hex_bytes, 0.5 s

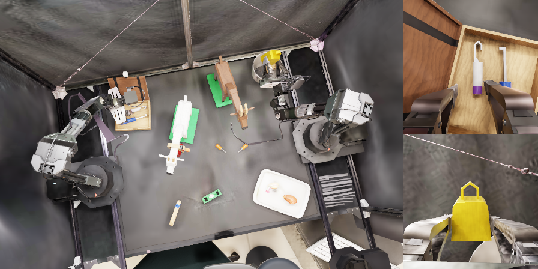R 280 1150 476, -17 -7 98, 85 49 18, 50. L -302 1316 320, 33 94 11, 28 1 -96, 34. Camera 1346, 1 99 15, 100 -1 0

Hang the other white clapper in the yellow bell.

80080080080080080073E80080180380980C805961
